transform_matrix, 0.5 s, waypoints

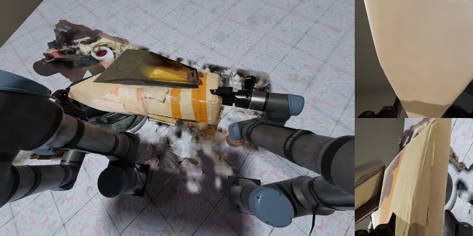R 425 -77 497, 26 91 -31, 9 -34 -94, 68. L 379 637 499, 93 28 -23, -22 -5 -97, 56. Camera 84 5 1017, 37 11 -92, 12 -99 -7
right matrix: 0.960 0.094 0.264 0.425 -0.219 -0.341 0.914 -0.077 0.176 -0.935 -0.307 0.497; gripper: 0.068
left matrix: 0.286 -0.221 0.932 0.379 -0.958 -0.055 0.281 0.637 -0.011 -0.974 -0.228 0.499; gripper: 0.056

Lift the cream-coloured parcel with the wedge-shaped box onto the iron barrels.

right matrix: 0.896 0.012 0.444 0.358 -0.413 -0.345 0.843 -0.261 0.163 -0.938 -0.305 0.479; gripper: 0.028
left matrix: 0.083 -0.250 0.965 0.464 -0.996 -0.008 0.084 0.446 -0.013 -0.968 -0.250 0.483; gripper: 0.017
